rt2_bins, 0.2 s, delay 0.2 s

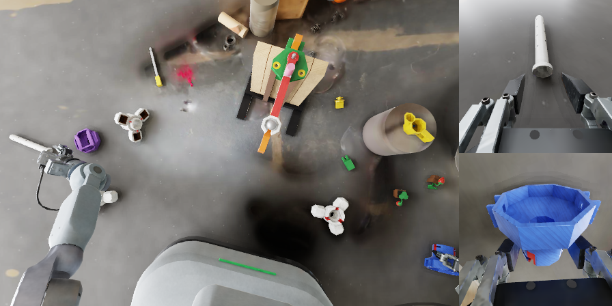R 174 -634 37, 9 0 -100, 4 100 1, 58. L 192 767 25, 11 85 -52, 99 -14 0, 50. Camera 289 69 967, 5 7 -100, 23 -97 -5

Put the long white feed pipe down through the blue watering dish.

0 128 128 128 128 128 128 212 129 132 126 128 128 128 129
